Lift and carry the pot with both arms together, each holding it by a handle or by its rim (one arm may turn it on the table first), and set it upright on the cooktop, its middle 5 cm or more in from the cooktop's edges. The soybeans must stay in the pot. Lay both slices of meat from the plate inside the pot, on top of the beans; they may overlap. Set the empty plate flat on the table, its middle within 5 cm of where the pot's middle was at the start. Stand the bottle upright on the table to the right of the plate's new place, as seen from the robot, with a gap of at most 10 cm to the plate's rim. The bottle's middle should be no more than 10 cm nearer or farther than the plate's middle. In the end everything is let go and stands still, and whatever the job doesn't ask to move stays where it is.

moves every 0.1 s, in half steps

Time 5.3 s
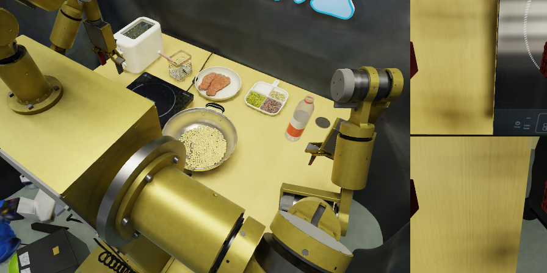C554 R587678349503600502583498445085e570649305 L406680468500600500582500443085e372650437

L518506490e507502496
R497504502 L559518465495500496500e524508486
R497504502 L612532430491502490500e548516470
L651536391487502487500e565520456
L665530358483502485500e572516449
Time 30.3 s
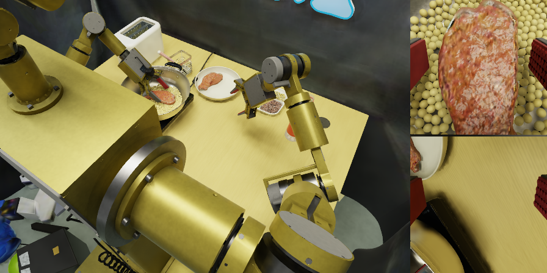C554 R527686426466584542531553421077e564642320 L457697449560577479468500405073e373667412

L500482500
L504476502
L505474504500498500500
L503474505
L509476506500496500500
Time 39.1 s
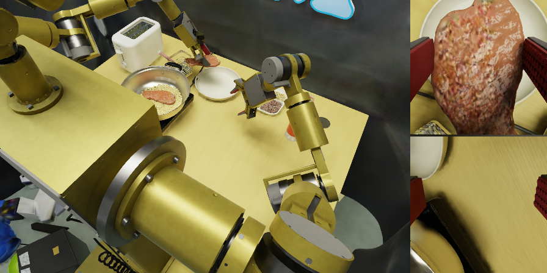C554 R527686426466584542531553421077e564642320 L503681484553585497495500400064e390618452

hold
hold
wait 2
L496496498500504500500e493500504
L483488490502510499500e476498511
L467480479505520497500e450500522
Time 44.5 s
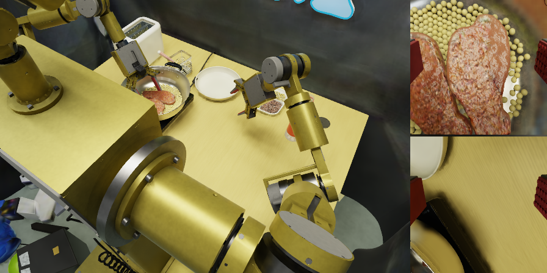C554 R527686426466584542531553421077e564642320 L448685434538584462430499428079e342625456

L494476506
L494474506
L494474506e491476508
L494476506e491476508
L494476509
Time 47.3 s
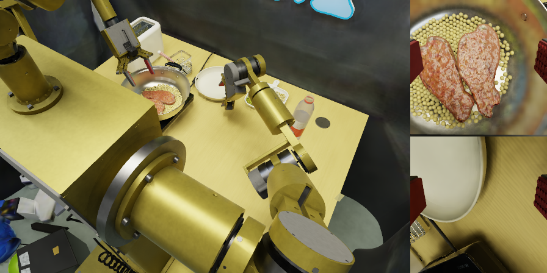C554 R517700451478584550510553416077e552635333 L444668438538585463430500428079e339613459

R501510504500500500476
R503520508500500500476
R501522509500500500460
R499524510500500500479
R499522510500500500491
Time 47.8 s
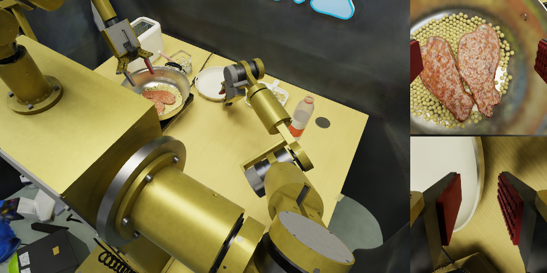C554 R517705453478584550509553415028e550635335 L444668438538585463430500428079e339613459

R499518510500500500496
R498520511
R498518511
R499518510
R499508506500500500475
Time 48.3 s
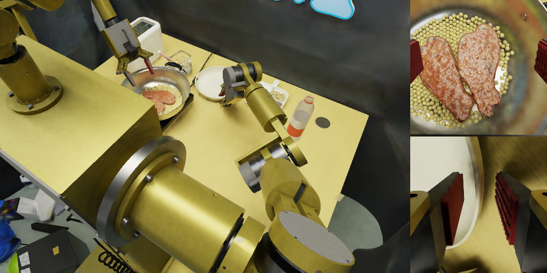C554 R517710456478584550509553415019e547633337 L444668438538585463430500428079e339613459

R500498500500500500475
R500498500500500500486
R500500500500500500492
R500490500497500499492
R502480499494498499492
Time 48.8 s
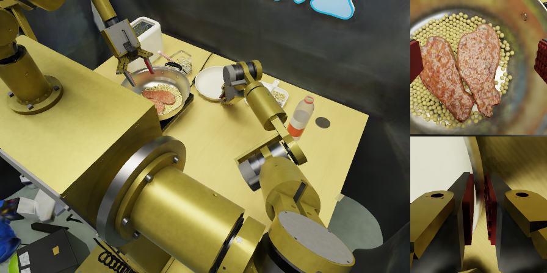C554 R518709456479585548510551414008e547632337 L444668438538585463430500428079e339613459

R503476493
R507476488498498501492
R507478486497496499492
R506488491
R506490491
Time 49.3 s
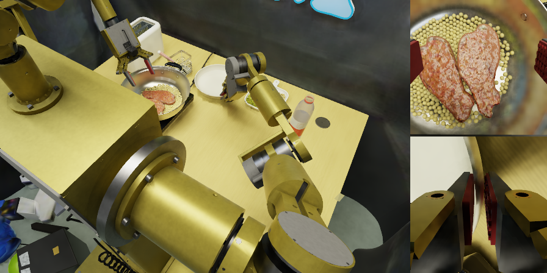C554 R518704453478586546512549414008e550630337 L444668438538585463430500428079e339613459

R509486482500496500492
R511486481500494500492e532502486
R511486481
R513484479500496500492
R513486479
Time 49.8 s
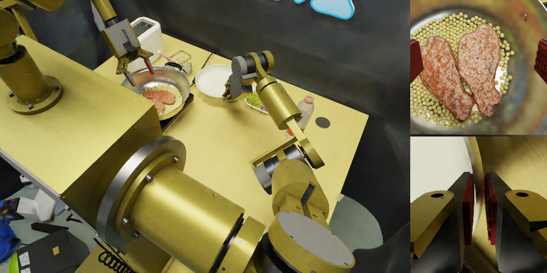C554 R521700448476586545515549414008e556631334 L444668438538585463430500428079e339613459

R513484479500496500492
R513486479500494500492
R512486482
R512484482500496500492
R511484481
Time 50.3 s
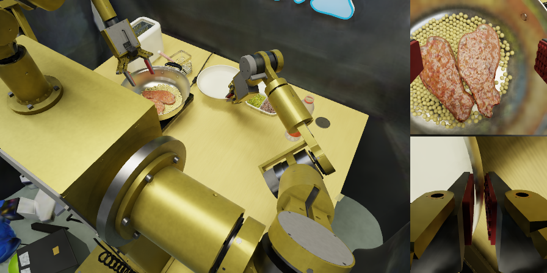C554 R523696442474586543519549415008e561632330 L444668438538585463430500428079e339613459

R511484481500496500492e512512485
R511484481500494500492e510512486
R509486482
R511486481502496499492
R509488484
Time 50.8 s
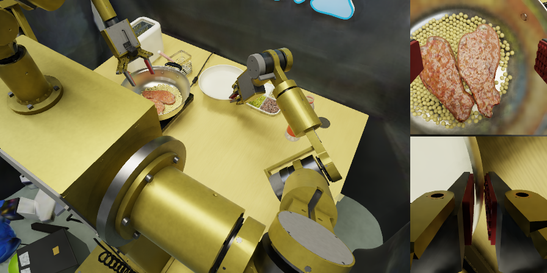C554 R526691437472586543522549416008e565634327 L444668438538585463430500428079e339613459

R506496494
hold
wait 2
R499504491500496500492e506504494
R497512463500488500492e520512477
R494524430502476499492e540522452
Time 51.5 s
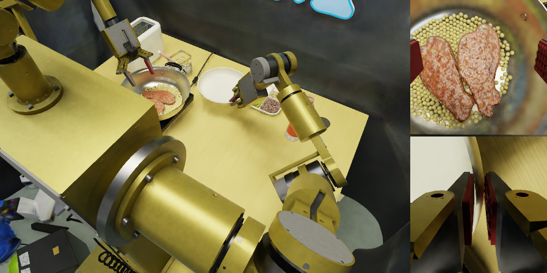C554 R526692431469586541529550418008e568635322 L444668438538585463430500428079e339613459

R489536394501466497492e551528432
R482542365501462497492e555528417
R471542346499458498492e557524409
R465538338497456499492e549516412
R464526346497460502492e543508418
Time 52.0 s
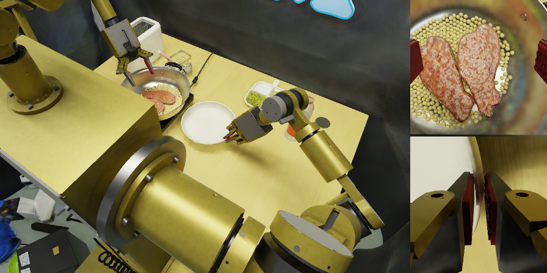C554 R517702393456586526558549435008e582641302 L444668438538585463430500428079e339613459

R470518373497470502492e532502437
R482508423498482501492e518500462
R494504470498492501492e505500487
R499502496
hold
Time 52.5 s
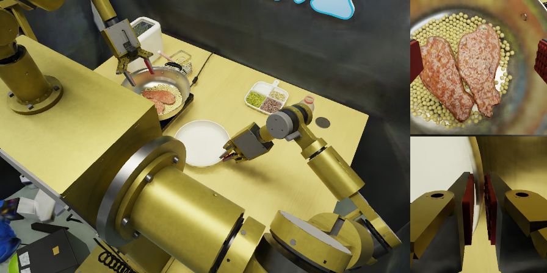C554 R515704378453586519565549442008e586642293 L444668438538585463430500428079e339613459

hold
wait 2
R500510500
R500520500
R499522498e474534491
R499522498e469540490
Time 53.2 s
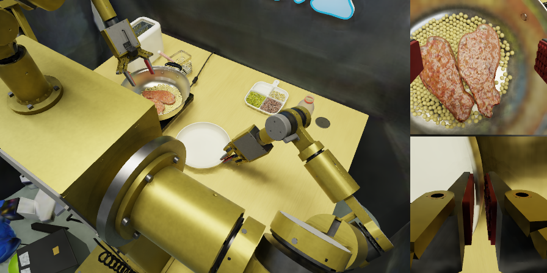C554 R515708378453586519565548442008e583645293 L444668438538585463430500428079e339613459

R496516501
R499514498
R500508500500500500521
R500504500500500500521e482520498
R500502500500500500518e482520498
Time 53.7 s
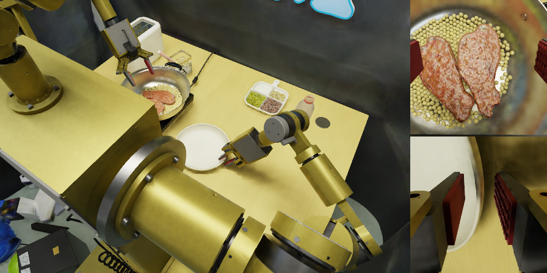C554 R515710379453586519565549442025e580649292 L444668438538585463430500428079e339613459

R496500501500502500505
R502492499
R507484496
R511478498500500500508
R511476498500500500508
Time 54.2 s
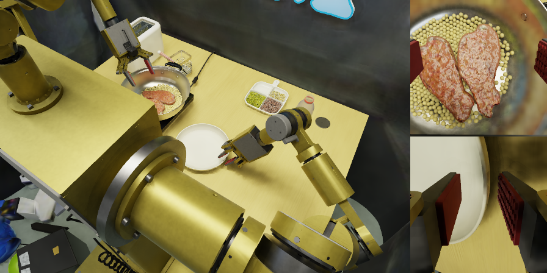C554 R515706378452586519565549443030e580649292 L444668438538585463430500428079e339613459

R509478496500500500507
R508478497500500500540e497502502
R506476501500502500540e495502503
R503478501500502500530
R502490499500500500511
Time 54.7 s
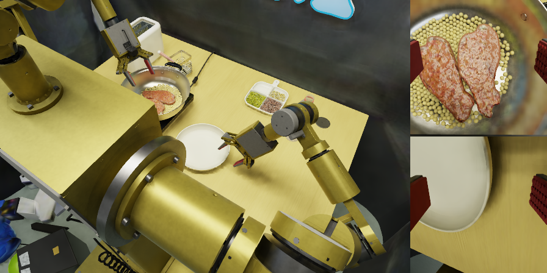C554 R517701377453586519565549442073e581647292 L444668438538585463430500428079e339613459

hold
hold
hold
R517498510501502494500e499496510
R561490541500504483500e506476537
R612472574499506467500e509448571
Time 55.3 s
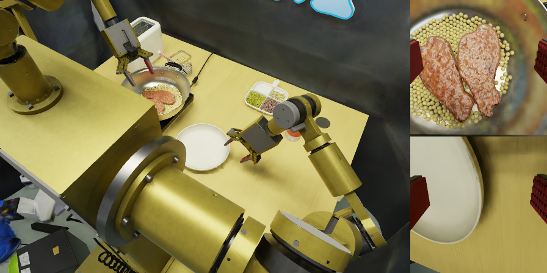C554 R527699383462590520568542440073e582642298 L444668438538585463430500428079e339613459

R652442597500510454500e509420593
R677406605501514448500e508396601
R681368597502516446500e503380597
R668344577501520448500e493374587
R641340555501520456500e488380568
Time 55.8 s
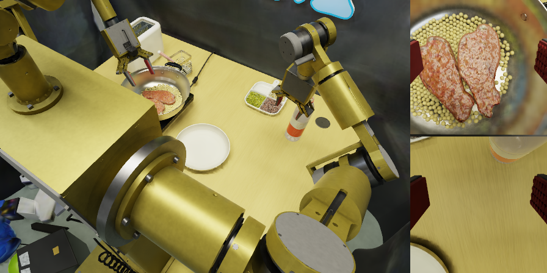C554 R573669406511597521570508429073e583616321 L444668438538585463430500428079e339613459

R601364531500518468500e486402548
R559412516501512480500e489438527
R519466507502504492500e495478511
R500494500
hold
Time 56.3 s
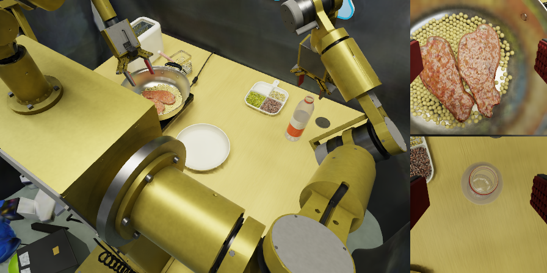C554 R584653409524595520565499424073e581604326 L444668438538585463430500428079e339613459

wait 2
R503512501498500501493
R507522500500500500493
R507526500500500500487
R507528500500500500487
R504520499500500500489e493526500
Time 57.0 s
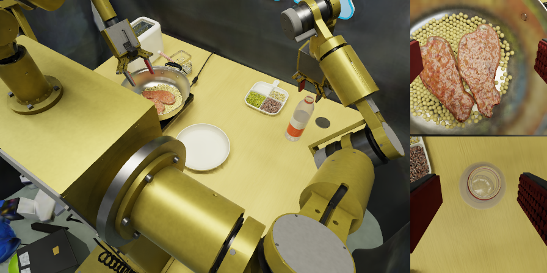C554 R585659409525595520565499424054e581607326 L444668438538585463430500428079e339613459

R504520499498500501492e489526502
R502524503
R505524504500500500494
R505522504
R503512501
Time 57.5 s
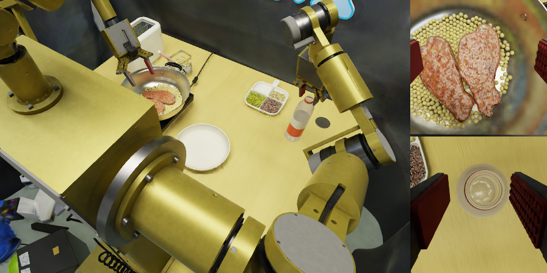C554 R586664410524595520566500425046e580611326 L444668438538585463430500428079e339613459

R500502500500500500487
R500498500500500500493e491510504
R500500500500500500487e491510504
R496502501500500500487
R499500498500500500493
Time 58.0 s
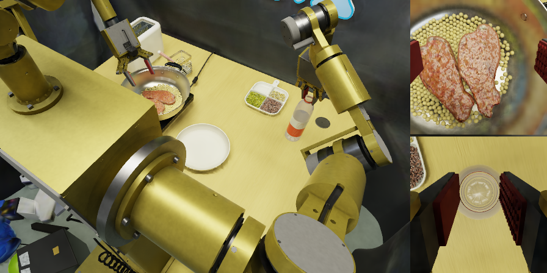C554 R587664410524595520566499425030e579612326 L444668438538585463430500428079e339613459

R500500500500500500487
R500492500500500500493
R500484500500500500493
R495478496500502500493
R488476493
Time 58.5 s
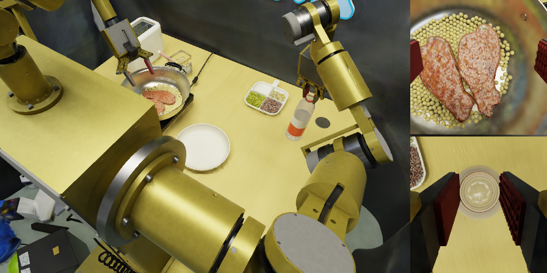C554 R586661409525595519565499424030e579611326 L444668438538585463430500428079e339613459

R491482497500502500490
R489484495500506500490
R486482490500506500490
R483482490500504500490
R491490494
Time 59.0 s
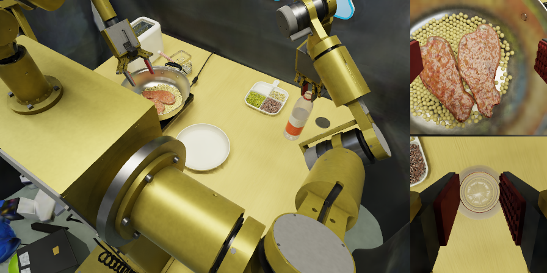C554 R583657407525595518562499421030e578610328 L444668438538585463430500428079e339613459

hold
hold
hold
R486500497e498504501
R447504485e491514504
R404508465498498501490e482524510
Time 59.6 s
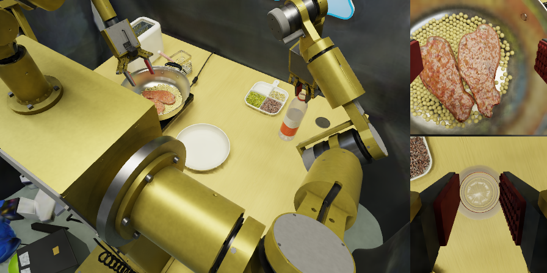C554 R575656404525595518561499421030e577611329 L444668438538585463430500428079e339613459

R375510447498494501490e476530511
R368510432500494500490e472534512
R377508421500492500490e467536512
R397506422502492499490e469532511
R426502437502494499490e475524510
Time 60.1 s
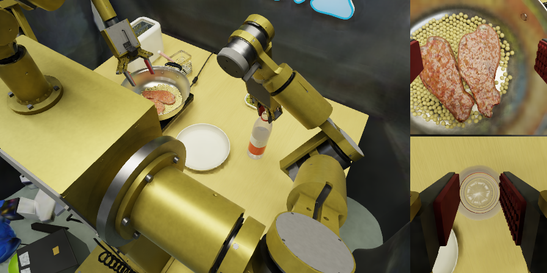C554 R546658387525595520564499423030e570619331 L444668438538585463430500428079e339613459

R457500461e484514506
R486500486e494506502
hold
hold
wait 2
R500508500
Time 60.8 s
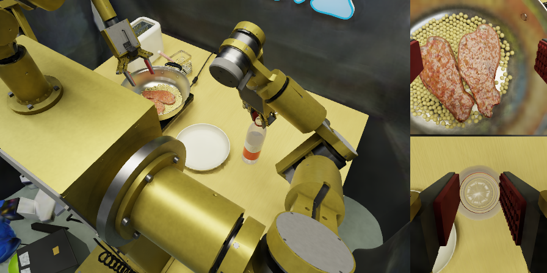C554 R540659382525595520565499424030e568622332 L444668438538585463430500428079e339613459

R500518500
R500520500
R500520500e484536494
R500516500e478538496
R497512499
